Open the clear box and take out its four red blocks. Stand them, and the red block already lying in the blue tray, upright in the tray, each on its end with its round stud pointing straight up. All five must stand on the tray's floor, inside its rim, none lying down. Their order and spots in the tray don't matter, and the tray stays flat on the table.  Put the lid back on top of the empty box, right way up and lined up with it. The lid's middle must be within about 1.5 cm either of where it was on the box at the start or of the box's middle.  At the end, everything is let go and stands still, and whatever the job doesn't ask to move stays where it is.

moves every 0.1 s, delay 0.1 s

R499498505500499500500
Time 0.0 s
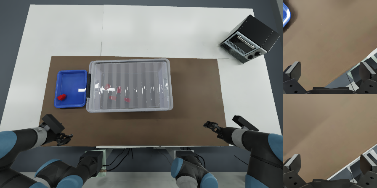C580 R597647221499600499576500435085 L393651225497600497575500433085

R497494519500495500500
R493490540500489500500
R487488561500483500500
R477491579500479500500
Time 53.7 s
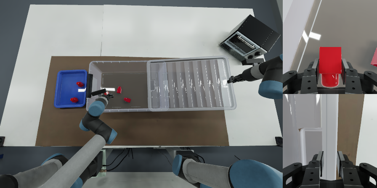C580 R654662298507600500600493502019 L429706283488591540596500528030

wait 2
L501499501499500499490
L504496505496498497490
L508492510492495493490
L511486514489491489490
L511480516486488485490
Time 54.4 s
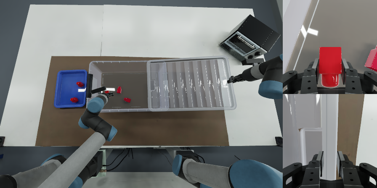C580 R654662298507600500600493502019 L431704286492594534595496532030

L511471517483485483490
L509462518481483481490
L507452517480482481490
L504445515480482480490
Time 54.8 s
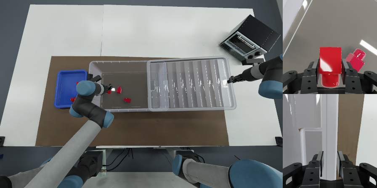C580 R654662298507600500600493502019 L435692292509599514585485551030

L502438512480481480490
L499436509481482481490
L496438507483483483490
L495446505486486486490
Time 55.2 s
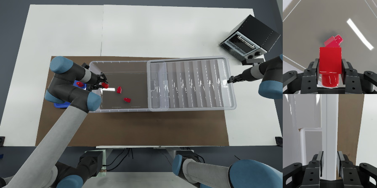C580 R654662298507600500600493502019 L436668296532595494566482573030

L495458504489489489490
L497474502493493494490
L498491501496497497490
hold
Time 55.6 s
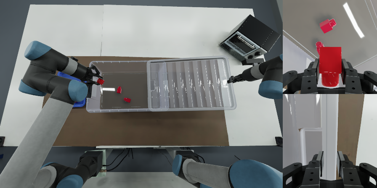C580 R654662298507600500600493502019 L435653297545589488554483582030

L499503500
L500503500
L500503500
L500503500
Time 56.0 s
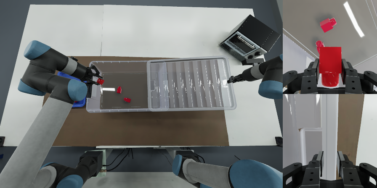C580 R654662298507600500600493502019 L435653297545588488554484583030

hold
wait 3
L492502500498499499490
L473507499493495494490
L448512498487491486490
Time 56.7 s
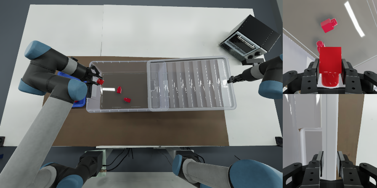C580 R654662298507600500600493502019 L433654297546588486553485583030

L426514497482485479490
L413511498482481473490
L407506500484477471490
L409502502488476472490
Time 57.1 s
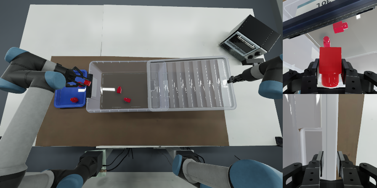C580 R654662298507600500600493502019 L407658297571568481533493594030

L422499502492478477490
L447498502496485485490
L476499501499493493490
L494500501
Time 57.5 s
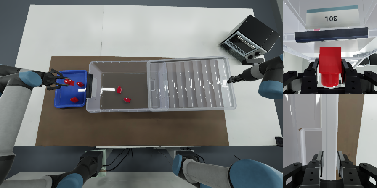C580 R654662298507600500600493502019 L381658297589546495507497600029

hold
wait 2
L491513504500499499490
L467547510499496497490
L439590513498493495490
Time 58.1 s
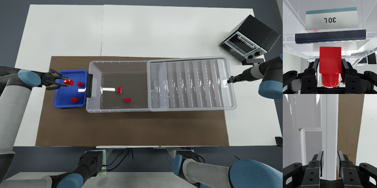C580 R654662298507600500600493502019 L379662298590544496506498600029

L422618509498491494490
L426617499498492494490
L447586494499494495490
L475541496500497498490
